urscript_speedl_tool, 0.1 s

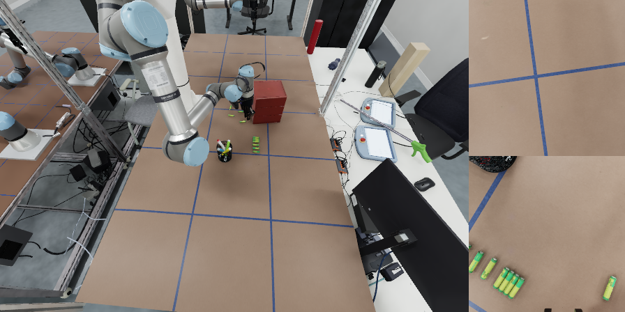R 78 871 913, 7 100 1, -49 3 87, 27. L 167 720 1872, 13 99 2, -23 4 -97, 88. Camera 1009, 0 82 58, 100 0 0

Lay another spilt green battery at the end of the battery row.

speedl(in_tool([-0.091, 0.202, 0.074, -0.05, 0.05, -0.81]), a=5) # right
rq_move(178) # right
speedl(in_tool([0.000, 0.000, 0.000, 0.00, 0.00, 0.00]), a=5) # left
rq_move(0) # left
